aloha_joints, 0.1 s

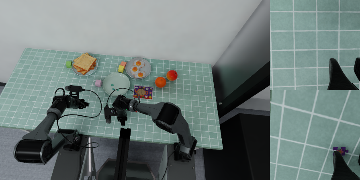R joints 66 118 -78 0 56 -38, 156 51 25, 0 0 -100, 97 24 0, 30. L joints 3 59 -23 -5 39 7, 194 300 81, 34 0 -94, -1 -100 0, 27. Camera -153 -37 979, 46 3 -89, 9 -100 2
[0.045, 1.037, -0.408, -0.096, 0.673, 0.127, 0.28, 1.150, 2.055, -1.368, -0.002, 0.975, -0.667, 0.30]

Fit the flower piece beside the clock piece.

[0.045, 1.037, -0.408, -0.096, 0.673, 0.127, 0.28, 1.154, 2.049, -1.350, -0.002, 0.958, -0.662, 0.31]
